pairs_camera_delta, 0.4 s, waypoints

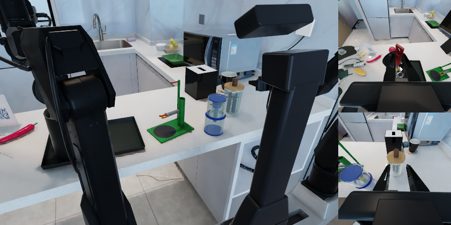R 348 -126 886, -38 -21 90, 92 -19 34, 41. L -361 -168 631, -30 -19 93, 95 -16 27, 16. Camera 533, 0 -87 -49

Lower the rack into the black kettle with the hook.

R: position x=+0 y=+0 z=+0 rotation rx=+0.1 ry=+0.0 rz=-0.1 grip=+1 | L: position x=+4 y=+58 z=+27 rotation rx=+0.9 ry=-0.3 rz=+0.3 grip=-16
